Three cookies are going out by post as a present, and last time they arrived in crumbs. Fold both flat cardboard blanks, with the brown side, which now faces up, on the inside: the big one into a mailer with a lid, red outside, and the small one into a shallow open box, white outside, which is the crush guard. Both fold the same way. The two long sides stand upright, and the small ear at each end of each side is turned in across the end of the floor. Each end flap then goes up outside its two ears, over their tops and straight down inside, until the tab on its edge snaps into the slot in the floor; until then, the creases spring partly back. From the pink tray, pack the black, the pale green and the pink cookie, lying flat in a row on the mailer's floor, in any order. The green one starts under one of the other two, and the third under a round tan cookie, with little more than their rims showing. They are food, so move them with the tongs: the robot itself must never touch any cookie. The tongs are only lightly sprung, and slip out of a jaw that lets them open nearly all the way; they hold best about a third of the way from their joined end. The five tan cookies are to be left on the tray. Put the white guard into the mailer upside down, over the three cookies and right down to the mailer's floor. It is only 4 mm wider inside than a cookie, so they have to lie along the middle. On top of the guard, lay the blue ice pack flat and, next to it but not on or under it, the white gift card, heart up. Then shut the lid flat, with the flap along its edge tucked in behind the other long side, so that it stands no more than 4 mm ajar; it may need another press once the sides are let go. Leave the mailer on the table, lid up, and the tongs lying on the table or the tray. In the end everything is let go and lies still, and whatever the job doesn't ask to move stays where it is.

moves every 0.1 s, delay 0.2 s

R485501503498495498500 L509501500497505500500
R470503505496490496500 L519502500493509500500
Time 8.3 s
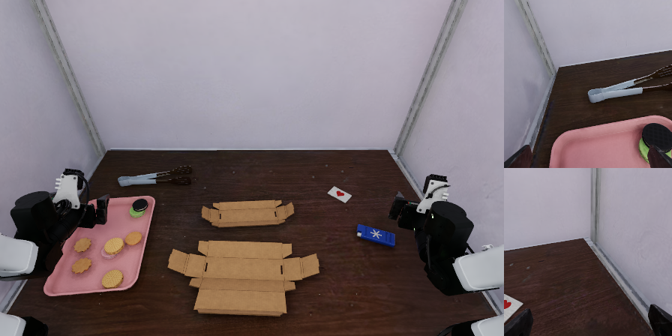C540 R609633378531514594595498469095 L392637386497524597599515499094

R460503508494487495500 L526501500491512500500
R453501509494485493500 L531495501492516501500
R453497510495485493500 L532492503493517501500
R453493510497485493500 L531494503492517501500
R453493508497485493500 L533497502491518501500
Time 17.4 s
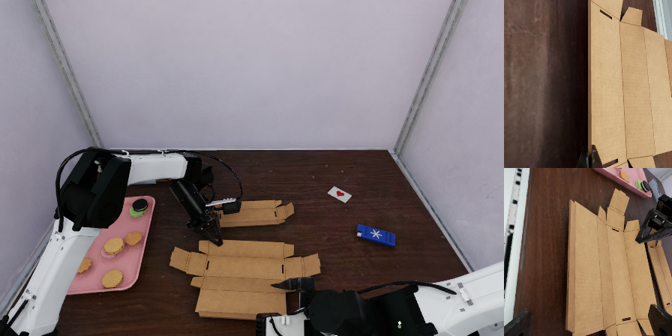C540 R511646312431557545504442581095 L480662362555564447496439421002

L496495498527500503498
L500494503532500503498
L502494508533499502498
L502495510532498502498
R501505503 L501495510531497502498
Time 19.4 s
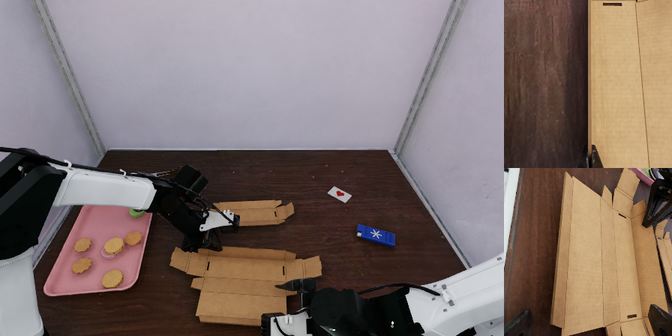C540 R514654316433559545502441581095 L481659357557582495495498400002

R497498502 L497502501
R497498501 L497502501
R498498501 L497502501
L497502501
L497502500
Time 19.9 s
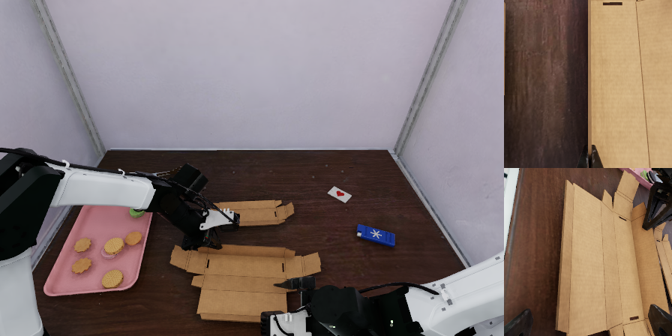C540 R513653316431558544503442581095 L480659358556583498496500400002

L497502500
L497502500
L497502500
L498502500
L498502501
L498502501
L499501501
L499501501
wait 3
R502509508500501499500 L499502501
R503518516500502499500 L499503501
R503518521 L500504501
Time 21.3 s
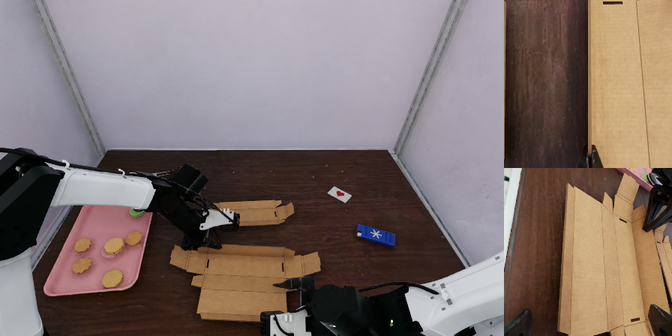C540 R513653316431558543503442581095 L480659358556583498496500400002

R501512520 L500505501
R497495525500498503500 L500505500
R496488532500497503500 L500505500
R496488539500497502500 L500505500
R492485541501496503500 L500505498
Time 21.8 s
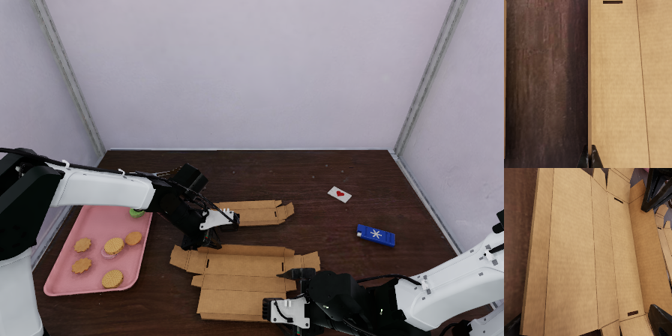C540 R516659326434560546505442582095 L480659358555583499497500400002

R488484535501495503500 L502505497
R488488534496495503500 L504504493498502498498
R489492533491495502500 L504504492498502498498
R491495523492495502500 L503504492497502498498
R491500513487495502500 L503504491497502498498
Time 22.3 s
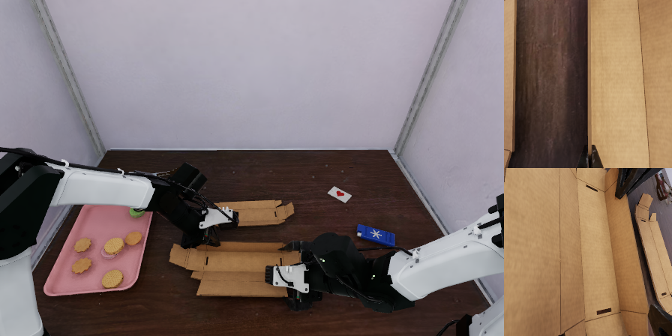C540 R517657342434560545506444583095 L479660360554584502499502400002

R492505502483494501500 L502504492497502499498
R492507502478495501500 L502503492498502499498
R493507505476497502500 L501502494
R494507503474498503500 L501501494
R494508502473498503500 L500502495
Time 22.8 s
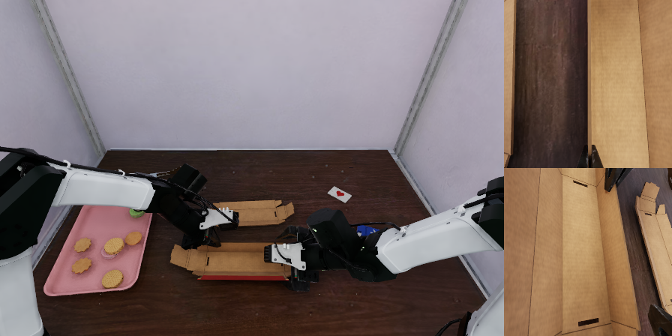C540 R517658349433565534505457590095 L479660360555584502499503400002

R494508497474498503486 L500502494
R494508493475499503486 L500502495
R495507490477499502490 L500502494
R496507491479500502500 L500502494
R496506491482500501500 L500502494
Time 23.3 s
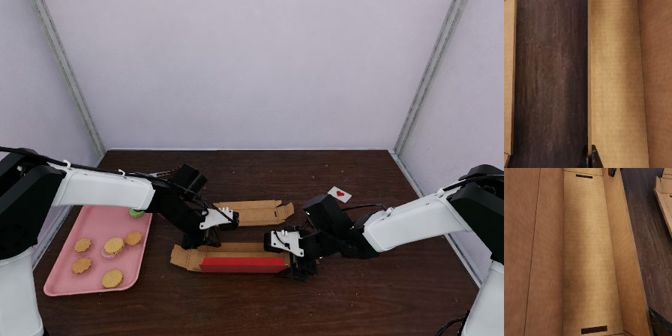C540 R516662351431570516504482598082 L479660360555584502499503400002

R495507492486500501488 L500502494
R494506493489500501488 L500502494
R494508493491499501491 L500502494
R495508490492498500500 L500502494
R496507491493499500500 L500502495
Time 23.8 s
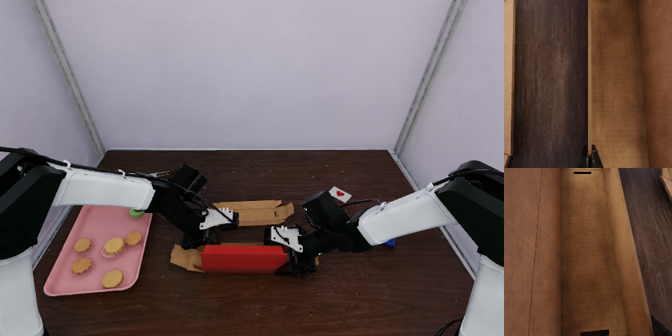C540 R516664351430571509506493600070 L479660360555583502498503400002

R496504491493499500500 L500502495
R496503492493499500500 L500502495
R497503492493499500500 L500502495
R496503492493499500500 L500502495
R497503492494499500500 L500502495
R498502493495499499500 L500502495
R498501493496499499500 L500502495
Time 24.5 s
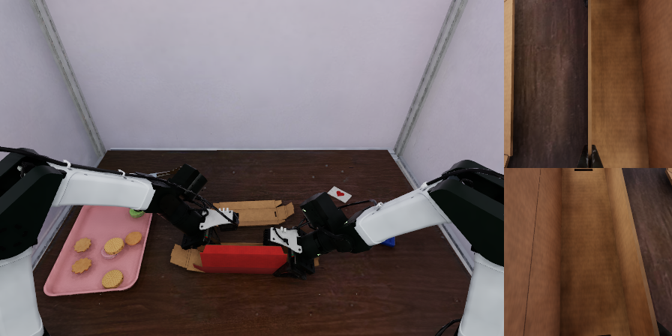C540 R515665351429571507506495600069 L480660360555583501498503400002

R498502494497499499500 L500502495
R498501494 L500502495
R498501495 L500502495
R498501497 L500502495497500500516
R498501499 L500502495497500500516
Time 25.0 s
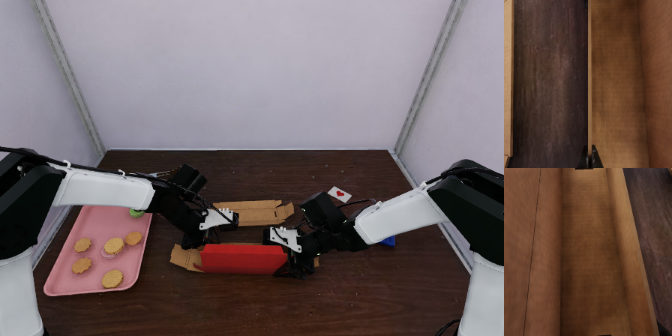C540 R515666351430571506506497600069 L479660360555583501497503400002

R498503500 L500501495497500500514
R500505502 L505492501500500497500
R501504503 L510471507503500495500
R502503503 L510458508503500495500
R502503503502500500491 L508446510504500496500
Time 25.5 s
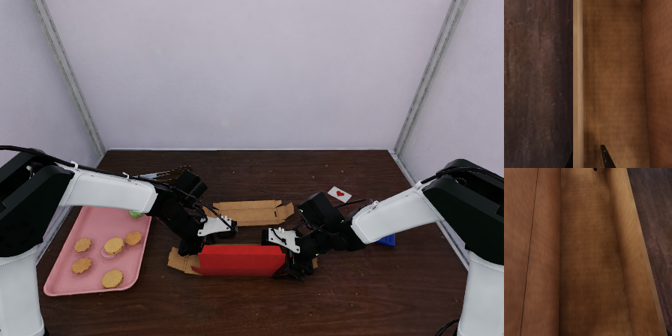C540 R514666350430571502505501600069 L477665357550586496498497400017

R502503504502501499491 L506436512505501496500
R503503503502501499494 L492447509505501496500
R503503503 L477462504504501497500
R503503503 L465481498503501499534
R503503503 L460491493502501499534
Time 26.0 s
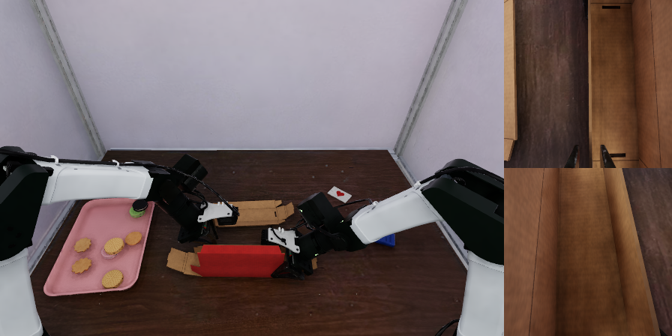C540 R514666350429570502505502600063 L476652358551586497498498400017

R503503503 L472501485502503499540
R503503503 L486503483503504498528
R503502503 L497502486505504496520
R503502502 L505501495506503495506
R503502502 L510499503508503494500
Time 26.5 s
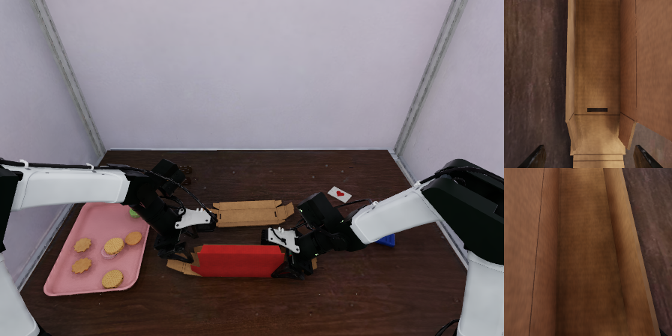C540 R514666350429570502505501600063 L464656353547588495500494400074

R502502501 L513497509508503494500
R502502501 L513497510508502495500
R502502500 L511499509506502495500
R502502501 L509502507505502496500
R502502501 L508505507504501497500
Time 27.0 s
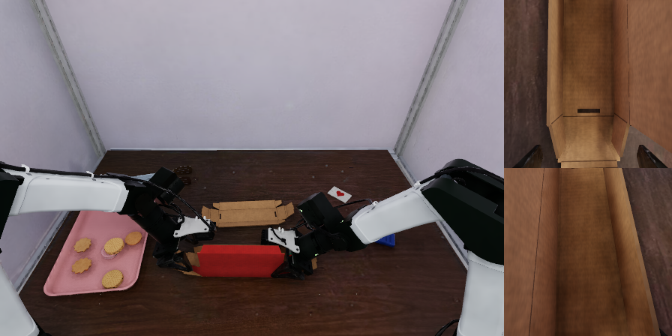C540 R514666350429570502505501600063 L464659351548588496499496400077

R502502500 L508505506504501497500
R502502500 L507502506504501497500
R502502500 L507499506504501497500
R502502501 L506497507504501497500
R502502500 L506497507504501498500
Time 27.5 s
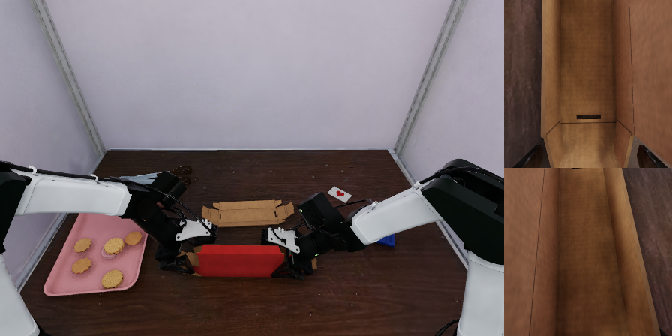C540 R514666350429570503505501600063 L465661351548588496498497400077

R502502500 L506497507503501498500
R502502500 L505497506503501498500
R502502501 L504497505502500498500
R502502501 L503497504
R502502500 L502497503
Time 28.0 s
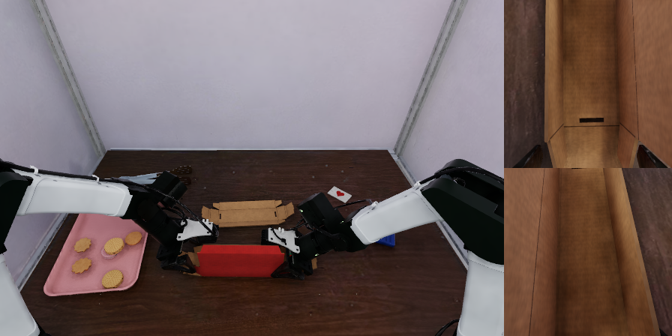C540 R514666350429570503505501600063 L466661352549587498497499400077

R502502500 L502497502
R502502500 L501498501
R502502501 L501498500
R502502501 L501498501
R502502501 L501498500
R502502501 L501498500
R502502500 L501498500
R502502500 L501498500
R502502500 L501498501
R502502501 L501498500
R502502501 L501498500
R502502501
R502502501
R502502501 L498499497
R502502500 L495500493500498500500
R502502500 L495500493
R502502500 L495500493
R502502501 L496501494500499500478
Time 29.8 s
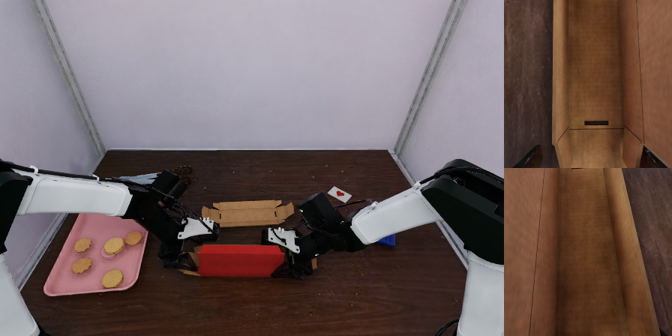C540 R514666350429570503505501600063 L467660352550587499498500400077

R502502501 L497502494499499500478
R502502501 L497503494499499501466
R502502499 L498503494499499501479
R502502499 L499502495500499500468
R502502499 L500501497500499500481
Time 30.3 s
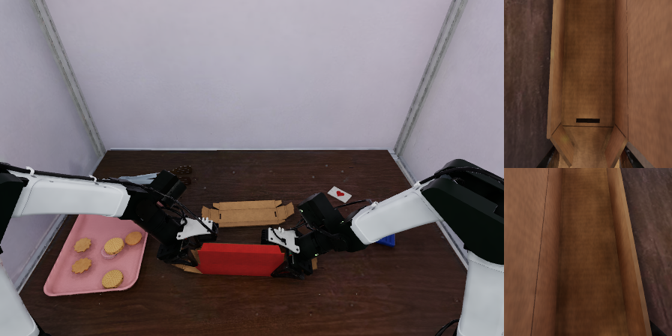C540 R514666350429570503505500600062 L466660352550586499498500400043

R501502499 L499501498501499500488
R501502499
R501502499 L496494499501500500511
R502502499 L493488499501500500511
R502502499 L488480500498495500508
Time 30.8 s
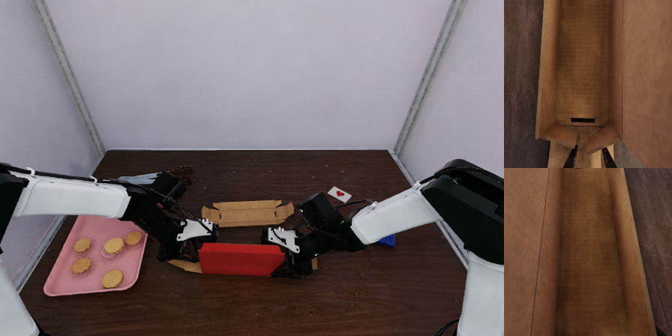C540 R514666350429570504505500600062 L466660351550587498499499400020

R502502499 L483475498493491501500
R501502499 L480478499488486501500
R501502499 L480481501484481501500
R501501498 L481487499481479501500
R502502499 L482491496480478500500
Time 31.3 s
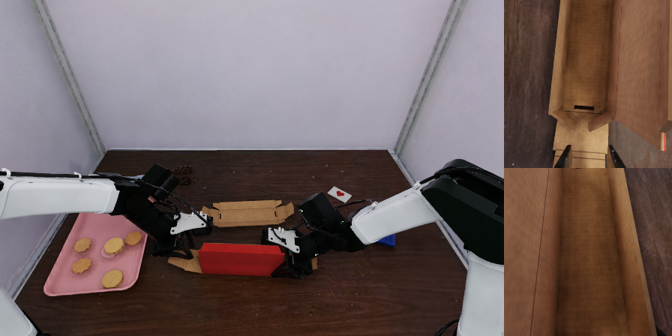C540 R514666350429570504505500600062 L463654351550586500506496400029

R502502499 L482493496479478500500
R502502499 L482493497480478499500
R501502498 L482494498480478499493
R501502498 L483495498480478499493
R502502499 L483496498480477499484
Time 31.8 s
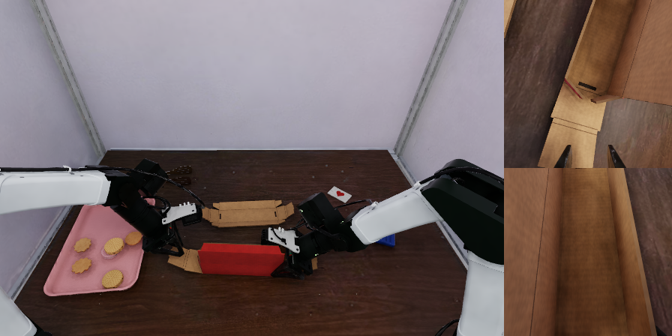C540 R514666350429570504505500600062 L456653351550587494533475409027

R502502499 L484497498480477499489
R502502499 L484498498480477499493
R501502499 L483499497479478499500
R502501499 L483501496479478499500
R502502499 L483503495478478499500
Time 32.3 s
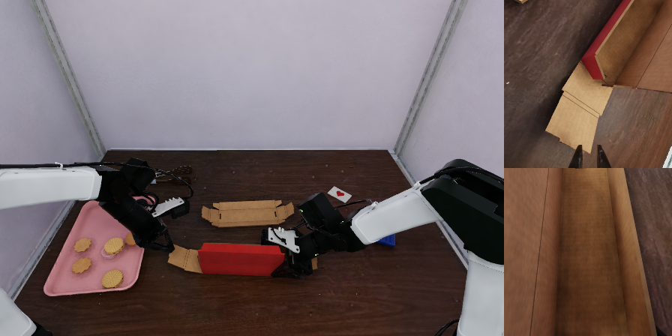C540 R514666350429570504505500600062 L451652352552585492553461425012

R501501499 L484506495478478499500
R501502498 L485509494477478499500
R501502498 L486513492476477500500
R502502499 L487516491475477500500
R502502499 L489519489475477499500
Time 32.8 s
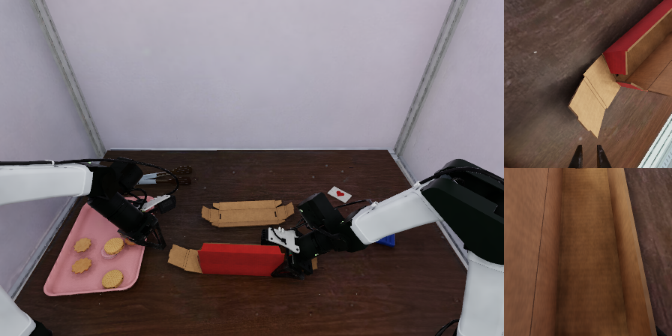C540 R514666350429570504505500600062 L446652353555583491569449448012

R502502499 L491522489474477499500
R502502499 L494521489476478499500
R502502499 L497519493479481499500
R502502499 L498516494482483499500
R501502498 L498515496484484499500
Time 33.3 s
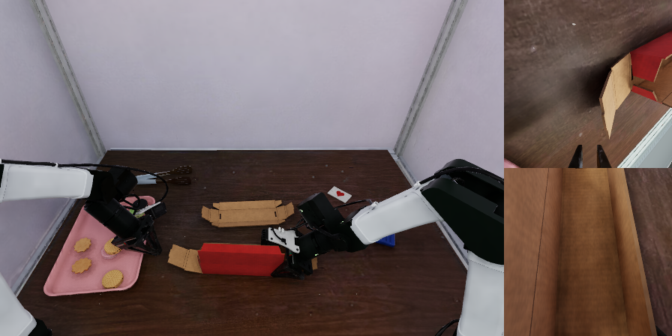C540 R514666350429570504505500600062 L443657352557581486579441482012

R501502498 L498516495484484499500
R501502499 L498516495484484499500
R502502499 L498514495486487499500
R502502499 L497511495489491499500
R502502499 L497508495492494498500
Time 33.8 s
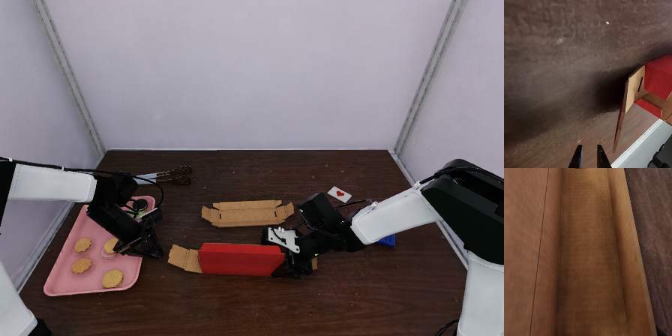C540 R514666350429570504505500600062 L443661352559579485580440501012

R502502499 L497507495494496498500
R502502499 L496507494494497499500
R501502499 L496507494494498499500
R501502498 L497506494495498499500
R501502498 L498504494496499500500
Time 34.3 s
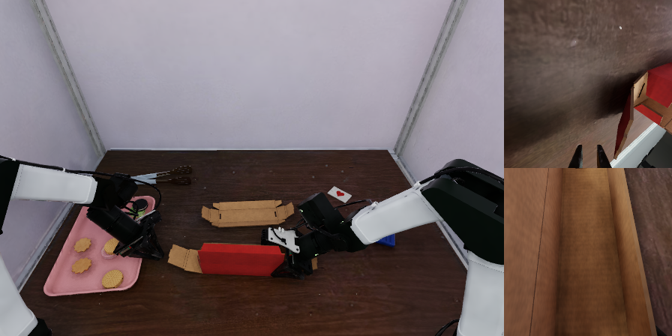C540 R514666350429570504505500600062 L443662352561578486579440508012

R502502499 L499501496
R502502499
R502502499
R502502499
R502502499 L515499505500501496500
R502502499 L529500509500502492500
R501502499 L538494509501501488516
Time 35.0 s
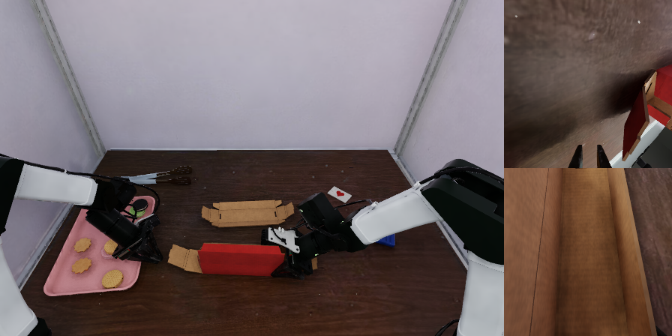C540 R514666350429570504505500600062 L443663351561577484579440512012

R501502498 L543485510503501486516
R501502499 L543478510505500488524
R502502499 L542478510505499492514
R502502499 L543479509505500495509
R502502499 L544478510506500496500
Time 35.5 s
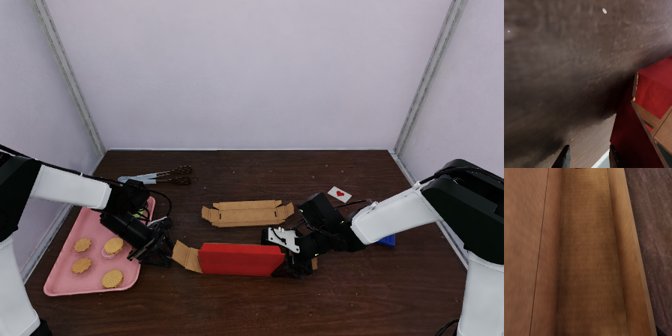C540 R514666350429570504505500600062 L453663350568570480573433514036

R501502498 L541478513507499496500
R501502499 L537480514507499496500
R501502499 L534484514507499496500
R502502499 L531488514508499496500
R502501499 L528489514508500496500
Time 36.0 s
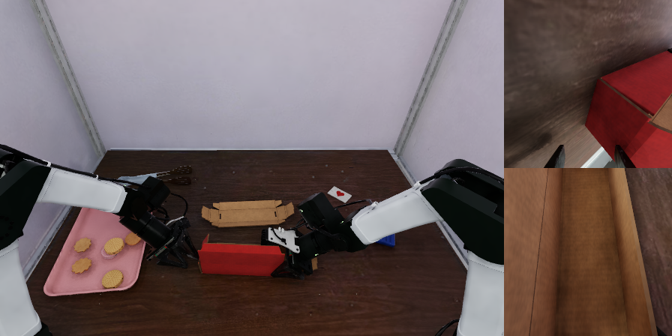C540 R514666350429570504505500600062 L464661349569569478572433516040

R502502499 L529490514510503502500
R501502499 L529491514511506509500
R501502499 L528492513512509515495
R499501498 L527493511511510517495
R498501497 L525495509510510518500
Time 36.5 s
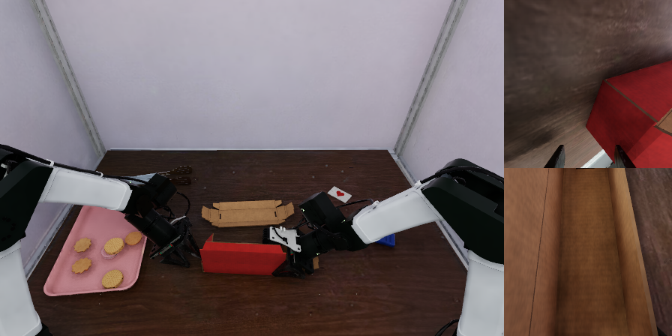C540 R515666351429570504506500600062 L465661350562576478579441519040

R498501497 L523498508509511519500
R498501497 L523499507509511519494
R498502497 L522498506508510518494
R498502497 L523498505508510518492
R498501497 L521498504507509518500
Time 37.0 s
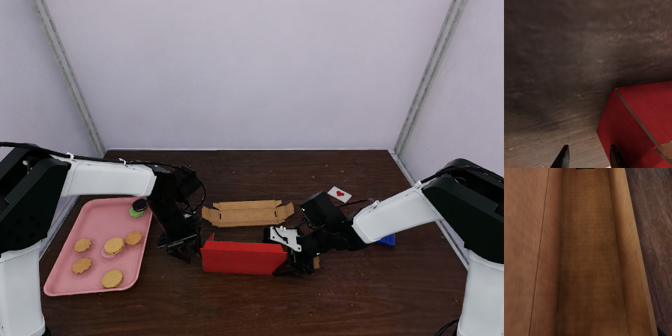C540 R515666351429570504506500600062 L466662351532592476595469509031

R498501497 L520499504506508518500
R498502497 L519499504506507517500
R498501497 L520501504506505510500
R498501497 L522502504506505503500
R498502497 L523503504506505497500
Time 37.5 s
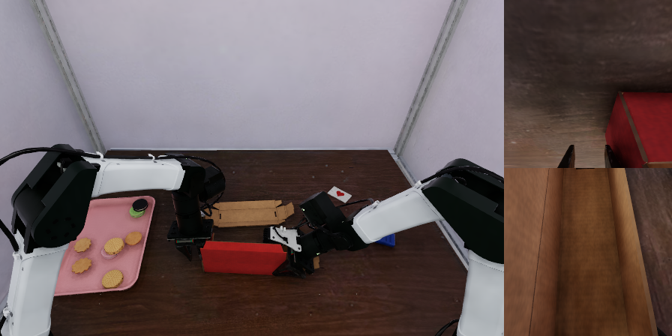C540 R515666351429570504506500600062 L465662351502597475600498501024

R498502497 L524503504506505496500
R498502497 L522503504506505498489
R498501497 L520503504505506501489
R498501497 L518503504505506501479
R498501497 L514502504505505500486
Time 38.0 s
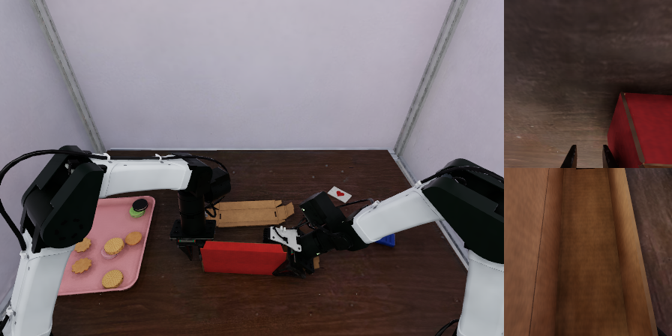C540 R515666351429570504506500600062 L466662351497597476600503500017

R498502497 L512501504505504499494
R498502497 L510499504505503498500
R498501497 L510500504505503498500
R498501497 L510499504505503498500
R498502497 L509499503504503499500
R498501497 L509499503504503499500
R498502497 L509499504504502498500
